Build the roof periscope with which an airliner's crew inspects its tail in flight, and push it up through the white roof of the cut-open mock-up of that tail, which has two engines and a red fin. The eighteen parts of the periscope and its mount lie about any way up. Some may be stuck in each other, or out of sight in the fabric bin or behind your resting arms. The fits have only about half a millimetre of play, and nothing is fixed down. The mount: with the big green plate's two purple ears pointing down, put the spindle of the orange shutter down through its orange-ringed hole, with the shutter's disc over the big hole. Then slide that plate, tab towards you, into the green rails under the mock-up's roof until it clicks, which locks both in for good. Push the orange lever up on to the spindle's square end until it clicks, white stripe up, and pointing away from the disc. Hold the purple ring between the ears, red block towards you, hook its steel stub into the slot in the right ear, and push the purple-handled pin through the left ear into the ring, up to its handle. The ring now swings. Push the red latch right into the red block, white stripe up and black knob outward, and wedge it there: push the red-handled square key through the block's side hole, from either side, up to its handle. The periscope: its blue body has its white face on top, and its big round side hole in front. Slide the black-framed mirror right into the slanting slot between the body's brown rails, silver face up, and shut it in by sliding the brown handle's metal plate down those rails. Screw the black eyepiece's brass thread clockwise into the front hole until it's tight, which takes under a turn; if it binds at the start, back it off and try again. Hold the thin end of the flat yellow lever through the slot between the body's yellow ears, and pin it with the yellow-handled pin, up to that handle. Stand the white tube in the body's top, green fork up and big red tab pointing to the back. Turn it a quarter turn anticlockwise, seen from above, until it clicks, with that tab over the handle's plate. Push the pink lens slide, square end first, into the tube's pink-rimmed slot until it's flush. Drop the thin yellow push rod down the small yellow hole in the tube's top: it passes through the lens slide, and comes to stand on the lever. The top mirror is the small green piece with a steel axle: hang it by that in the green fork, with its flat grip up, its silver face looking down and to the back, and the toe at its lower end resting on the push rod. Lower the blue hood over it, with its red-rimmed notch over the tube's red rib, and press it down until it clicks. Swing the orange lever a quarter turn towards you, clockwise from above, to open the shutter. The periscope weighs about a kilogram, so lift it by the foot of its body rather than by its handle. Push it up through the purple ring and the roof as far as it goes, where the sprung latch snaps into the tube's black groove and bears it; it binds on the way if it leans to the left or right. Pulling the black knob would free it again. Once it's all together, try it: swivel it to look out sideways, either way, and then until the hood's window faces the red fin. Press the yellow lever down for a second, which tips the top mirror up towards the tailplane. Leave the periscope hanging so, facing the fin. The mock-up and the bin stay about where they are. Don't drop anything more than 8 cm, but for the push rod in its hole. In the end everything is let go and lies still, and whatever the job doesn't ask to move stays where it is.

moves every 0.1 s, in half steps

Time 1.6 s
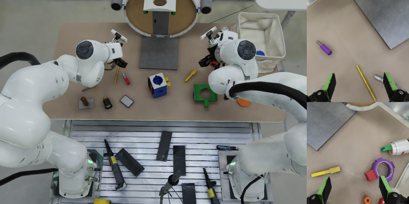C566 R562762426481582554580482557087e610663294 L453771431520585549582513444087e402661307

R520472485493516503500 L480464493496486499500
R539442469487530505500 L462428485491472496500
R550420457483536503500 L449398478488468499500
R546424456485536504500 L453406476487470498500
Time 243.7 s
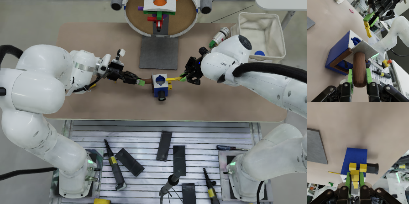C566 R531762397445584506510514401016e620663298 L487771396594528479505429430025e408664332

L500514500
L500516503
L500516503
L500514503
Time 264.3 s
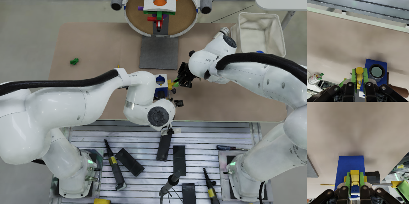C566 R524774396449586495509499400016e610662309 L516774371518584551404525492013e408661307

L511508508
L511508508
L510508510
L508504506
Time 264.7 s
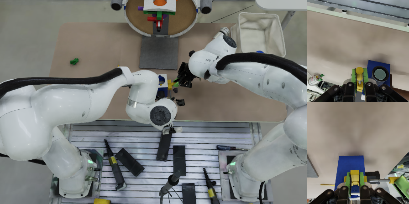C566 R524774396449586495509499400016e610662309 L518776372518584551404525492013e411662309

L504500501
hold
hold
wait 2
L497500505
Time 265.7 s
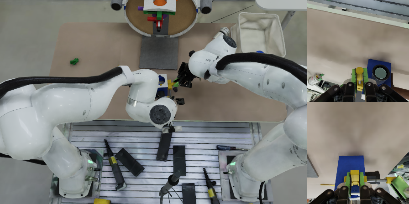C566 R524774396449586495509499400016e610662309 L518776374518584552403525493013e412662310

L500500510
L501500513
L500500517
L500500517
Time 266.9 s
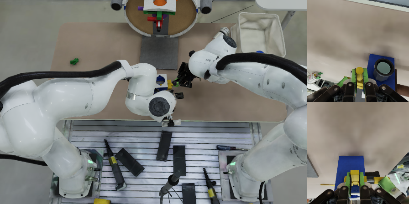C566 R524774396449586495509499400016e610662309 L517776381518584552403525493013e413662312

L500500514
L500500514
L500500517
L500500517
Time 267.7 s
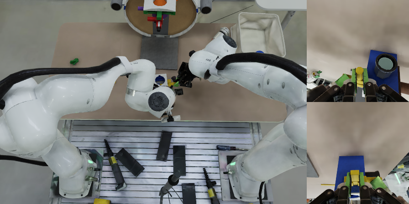C566 R524774396449586495509500400016e610662309 L517776385518584551404525493013e414662314

L500500507
L500500507
L500500507
L500500507
L500500507
L500500500
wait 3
R498500499500500500514 L500500500500500500514
R500498500500500500511 L500500500500500500511
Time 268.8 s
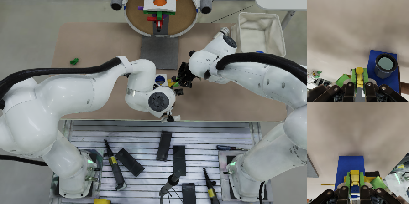C566 R524774396449586495509499400019e610662309 L517776385518584551403525493018e414662314

R500498500500500500511 L500500500500500500511
R503498507
R504498505
hold
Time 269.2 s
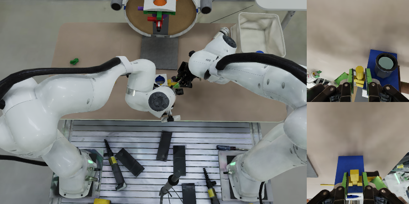C566 R524774396449586495509499400027e610662309 L517776385518584552403525493024e414662314

hold
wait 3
L495480489
L492460477
L490440480496494499522
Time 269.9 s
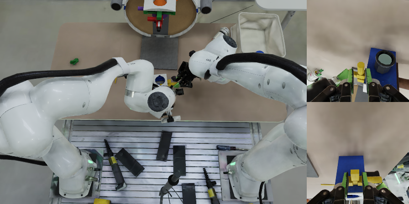C566 R524774396449586495509500400027e610662309 L517772383519584551404526493024e412662312

L491436491490488497522
L502442518481480496519
L507444532475474494509
R512480501 L510446534473474493500
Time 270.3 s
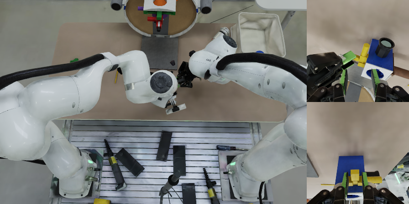C566 R524774396449586495509500400027e611662309 L517758386515590542408528473047e407661309

R523458502 L511446533473474493500
R538448515502496494540 L501454526475474494500
R547456531506492487540 L495458524474474491500
R546478550510490480540 L487472515477478491500
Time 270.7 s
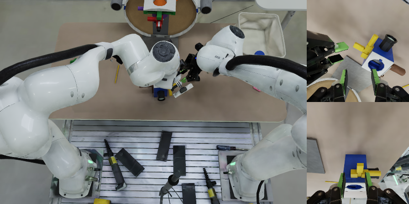C566 R531765400453588497511502401038e614662304 L517750391514595530416527453047e409661312

R544488556512488479537 L480480510480482490500
R538496554511488481528 L482486504484484491500
R538496554510488480519 L478486504485484490500
R541496556511486478510 L472490502484484488500
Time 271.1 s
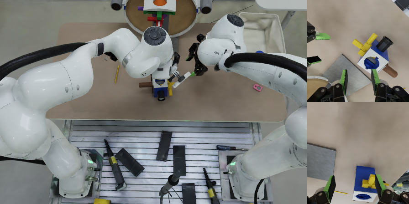C566 R540763410466594501520509403074e612662307 L513747393517597520425526439047e407661312

R539496555511488478500 L470492501485484490500
R538502554510488480500 L468494497485486490500
R539504555510486480500 L465496494484484488500
R538504557510488480500 L462498495484484488500
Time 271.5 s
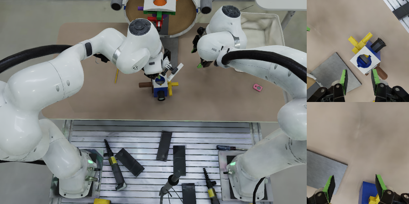C566 R550763423482598508532513406076e608662313 L506746394524597510437523426047e402661310

R539506555510488480500 L459502495486484488500
R541508556511486478500 L463504493485484487500
R541510556510486480500 L462504495486484485500
R540512558508488479500 L463506496488486486500
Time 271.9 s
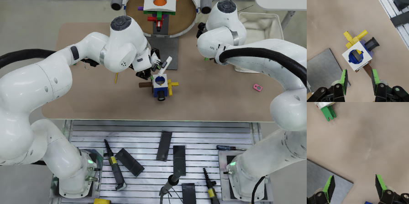C566 R559765435496599514543514411076e605663319 L498746393532595504449520416047e396662307

R538514557508486479500 L465508494488484486500
R538514557508486479500 L465512494486484485500
R540516558508486481500 L465512497489484485500
R540518558508486479500 L468514497489486485500
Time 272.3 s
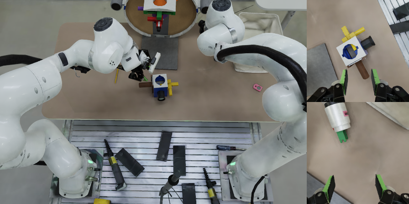C566 R567767446509597520554512417076e602665326 L491749392541591499462516409047e390663304

R540520561508488479500 L470518498489484485500
R537524558508488479500 L472522502490484483500
R539524559507486480500 L474524501490484483500
R541526556507486480500 L476524500490484483500
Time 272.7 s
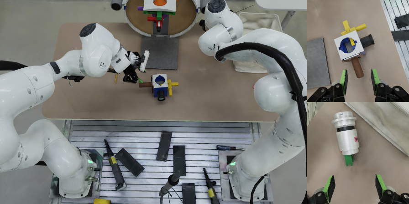C566 R576772457522594527563507423076e599667334 L485754393551586498475512404047e386664302

R524516539504492488500 L486514500495492489500
R523518536505492486500 L489516502495492489500
R529520545506488482500 L488524504493486485500
R540532558506486477500 L478538507493484483500
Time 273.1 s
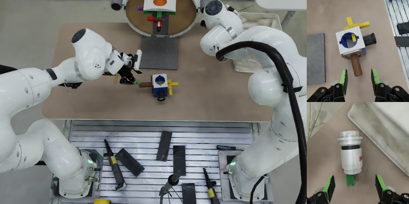C566 R583776466530590532570502428076e596670340 L482758394558581499485509402047e383664302

R523526541504492488500 L487526501496490488500
R506506516 L490524503495488487500
R498494499 L487528508494484484500
L481542506494486484500
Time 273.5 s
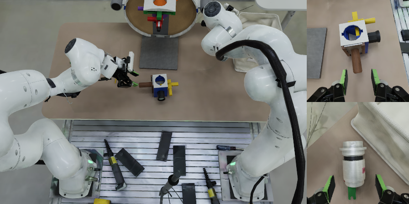C566 R585777469533588534571501430076e595672343 L478765395566575502496506400047e381665304

R497504498 L493522503497492490500
R497502500 L499512504499494492500
R497502500 L495514507499492492500
L490522503497492490500e505498511
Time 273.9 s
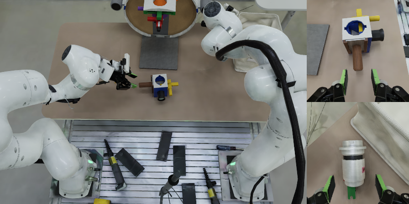C566 R585778469533588534571501430076e595672343 L477769395570571505503504400047e379665306

L495516504497494493500e507498507
L497512505497496493500
L495512504499496494500
L495512504499494494500
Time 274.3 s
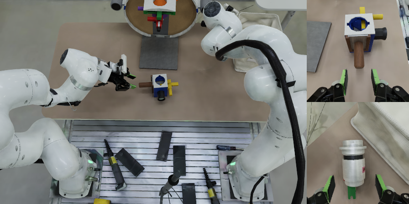C566 R585778469533588534571501430076e595672343 L476771396573568506506502400047e380665308

L496512502499494494500
L499506502
hold
hold
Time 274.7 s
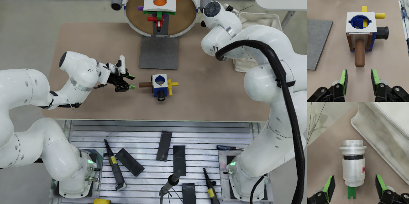C566 R585778469533588534571501430076e595672344 L475773396574566507509501400047e380665309

hold
R506518509 L514510500
R510532514 L524520500
R513536516 L528526503
R511524513 L518516506
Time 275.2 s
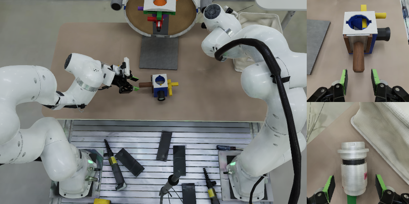C566 R586783471533588534571500430076e594674347 L479776396574567507509501400047e383664313

R509514509 L511508505
R507514507 L509508501
R506516509 L510508500
R504508505 L506506502
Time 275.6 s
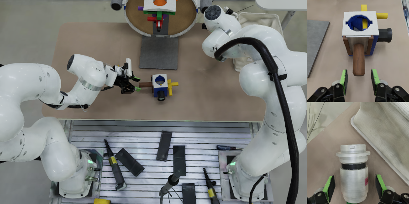C566 R587787473533588534571501430076e593676349 L481778396574567507509501400047e386663316

R505508503 L505504503
R507510505 L508508503
R508514506 L512508501
R505510506 L509506501
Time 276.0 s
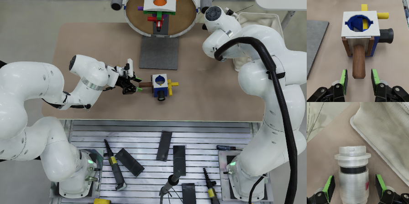C566 R588789474533588534571501430076e593677350 L483779397574567507509501400047e388663317

hold
hold
hold
hold
R501498498500500500460 L500500500500500500460
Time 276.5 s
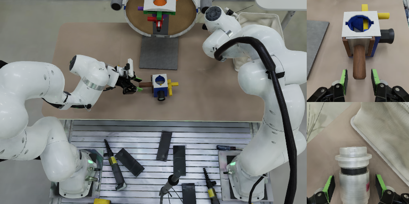C566 R588789474533588534571501430074e593677351 L483779397574566507509501400045e388663317

R501498498500500500460 L500500500500500500460
R501498498500500500460 L500500500500500500460
R501500498500500500460 L500500500500500500468
R501500498500500500460 L500500500500500500476
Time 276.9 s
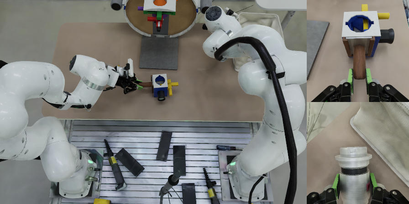C566 R588789474533588534571501430053e593677350 L483779397574566507509501400024e388663317

R500500500500500500460 L500500500500500500477
R500500500500500500460 L500500500500500500477
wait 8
R500474486
R498446472
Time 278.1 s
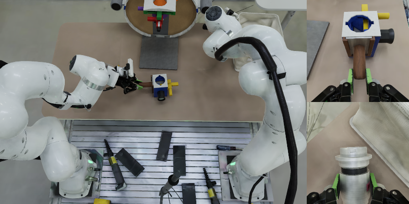C566 R588788474533588534571501430053e593676350 L483779397574566507509501400024e388663317

R492426435502492494490
R486430409504484488490
R483458407506480485490
R489468426507478483490
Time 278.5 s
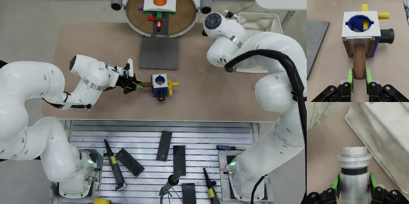C566 R586774456536584540579496439053e600666331 L483779397574566507509501400024e388663317

R490478449506482485490
R484478447504480483490
R481472440504476481490
R484476450503482485490
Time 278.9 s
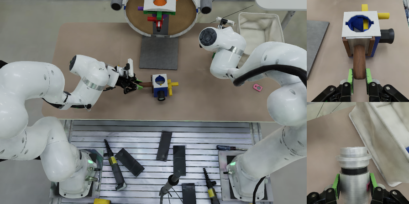C566 R582770446538579548586487451053e604664322 L483779397574566507509501400024e388663317

R483478451502482484490
R475476455499474477490
R464474447497472473490
R468474448494472474490
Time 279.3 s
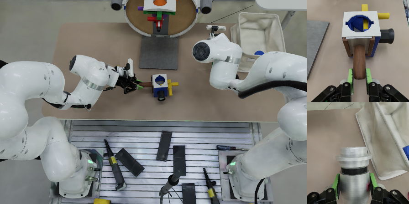C566 R577766436541573554591474467053e608662313 L483779397574566507509501400024e388663317

R467478460491474474490
R465480463491474474490
R464478467490476473490
R464480467488476472490
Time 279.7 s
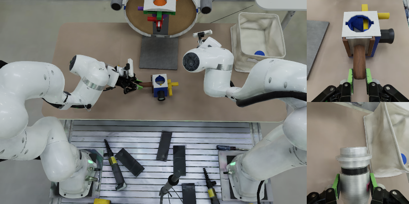C566 R569762427544568558587452490053e609662308 L483779397574566507509501400024e388663317

R464484472487476474490
R461484472487476474490
R463482473487476474490
R463482473487476474490
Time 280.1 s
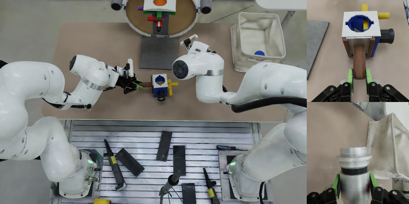C566 R562759421546564561575435511053e608662308 L483779397574566507509501400024e388663317

R460484477486476475490
R460486477486476475490
R459488478486474475490
R459488478487472476490
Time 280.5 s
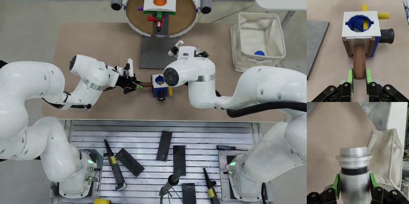C566 R554756416546562564558425531053e607662307 L483779397574566507509501400024e388663317

R460488481487472476490
R458488483489472477490
R457490484490470480490
R455492488487468484490
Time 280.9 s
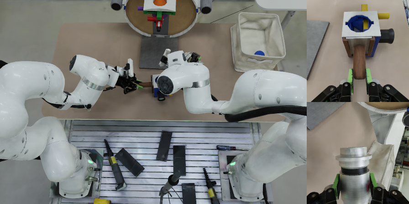C566 R545755412541560569536420549053e606662307 L483779397574566507509501400024e388663317

R460492491488466482490
R461490492491466481490
R465490490495468479490
R468488490496470478490
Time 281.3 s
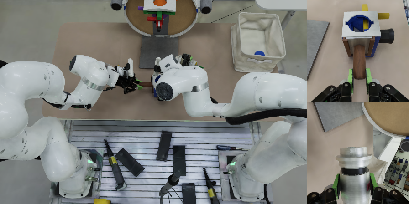C566 R538753411533560573514420559053e607662306 L483779397574566507509501400024e388663317

R474484491500472476490
R477482491501472474490
R481480492504474471490
R483480490505476472490
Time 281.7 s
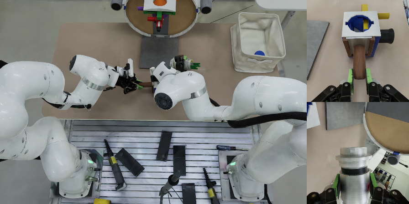C566 R533750409528552581482420558053e607662305 L483779397574566507509501400024e388663317

R484480491506476470490
R486480492506476470490
R486478492508476471490
R484480491508476471490
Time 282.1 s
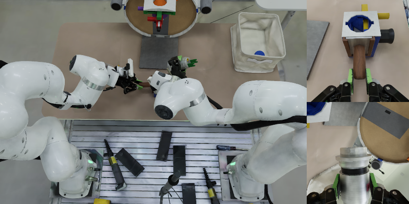C566 R529746407523542588455425548053e607662304 L483779397574566507509501400024e388663317

R483486490506476470490
R480486493505478469490
R476488493505478469490
R476490493505478469490
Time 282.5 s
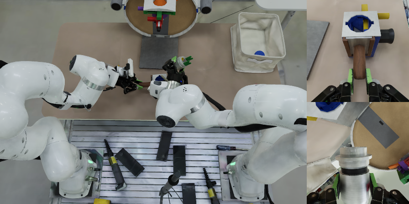C566 R526744406517535592434435537053e608662303 L483779397574566507509501400024e388663317

R474496491505478469490
R473498493503478468490
R469500495502478470490
R467502494502478470490
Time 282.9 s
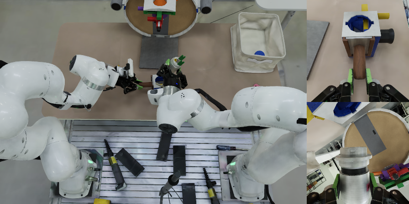C566 R519744404508529595414454521053e607662303 L483779397574566507509501400024e388663317

R465504494502478467490
R464506492502480467490
R463506493500480468490
R462504495500480468490
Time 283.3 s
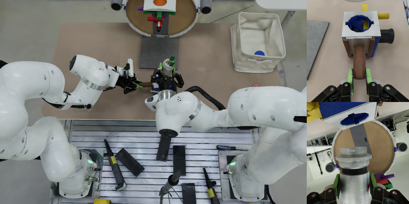C566 R512745402500527596403477506053e604662304 L483779397574566507509501400024e388663317

R463508496500480468490
R466510496501482471490
R476508495501488481490
R487510498501494491490
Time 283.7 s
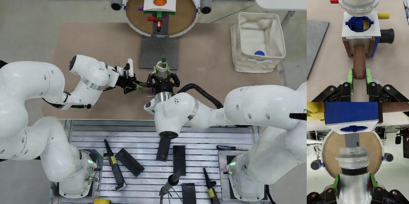C566 R507747401494527596400494495053e602662306 L483779397574566507509501400024e388663317

R493512500501496496490
R494516501
R494512501500498497490
R494512501
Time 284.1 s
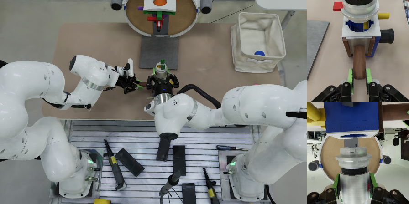C566 R506750401493528596400497494053e600662307 L483779397574566507509501400024e388663317

R494514501501498496490
R493512500
R494504501
R496498502
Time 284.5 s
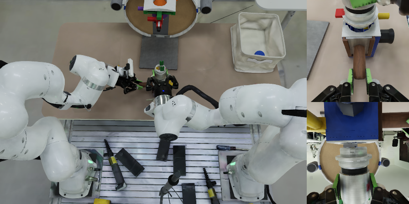C566 R506753401493528596400499493053e599662308 L483779397574566507509501400024e388663317

R499496502
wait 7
R498504499
R498506499502504501490
R500510500
R498512499
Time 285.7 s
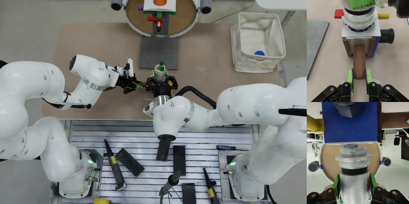C566 R506753401494526596400498494053e597663309 L483779397574566507509501400024e388663317

R498512499
R500510500
R500514500
R500516500
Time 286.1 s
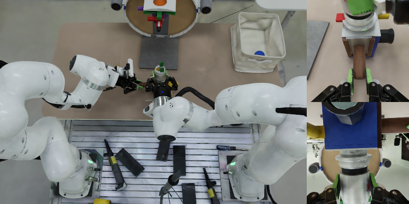C566 R506755401494526596400498495053e596663310 L483779397574566507509501400024e388663317

R498514499
R498520499
R500500500500500500490
hold
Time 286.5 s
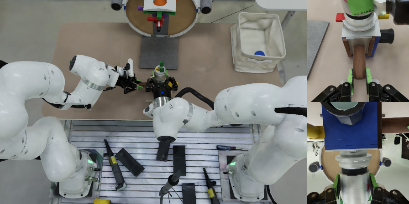C566 R506755401494525597400498495053e595663310 L483779397574566507509501400024e388663317

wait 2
R500496500
R500494500
R500490500
R501492498
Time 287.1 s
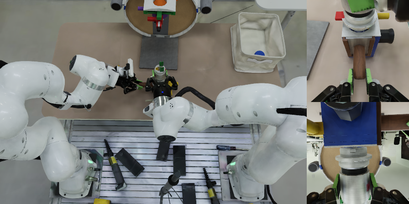C566 R505754401494525597400498494053e596663309 L483779397574566507509501400024e388663317

R501496498
R503500500
R502502501
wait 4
R500504500
R500506500
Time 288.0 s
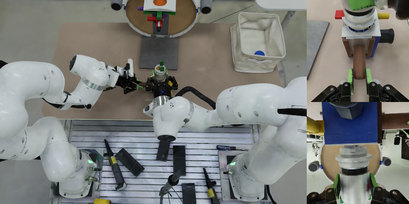C566 R506754401494526596400498495053e597663309 L483779397574566507509501400024e388663317

R500510500
R500510500
R500512500
R500514500
